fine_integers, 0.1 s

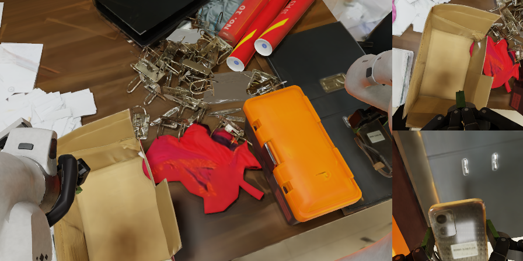R 366 -624 161, -1 1 -100, -5 -100 -1, 80. L 360 137 381, 28 -14 -95, 35 -90 24, 0. Camera 73 -13 1049, 44 -15 -89, -33 -94 0
36601,-62436,16094,-31350,831,137,8044,36040,13650,38129,28614,5759,3725,11

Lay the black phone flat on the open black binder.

36668,-63142,13274,-31329,791,14,6160,36035,13651,38125,28627,5733,3723,19
